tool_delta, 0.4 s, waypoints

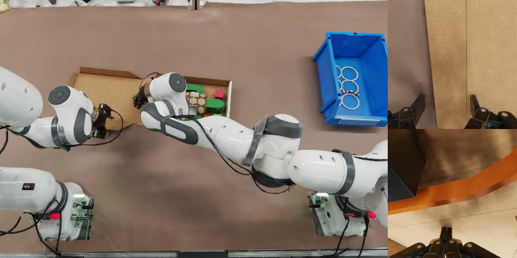R -265 1018 537, -59 77 24, -37 0 -93, 1. L -362 1013 401, 14 98 12, 12 -14 98, 65. Camera 1036, 0 93 36, 100 0 0

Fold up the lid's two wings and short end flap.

R513501506500503500499 L499520504500499499501
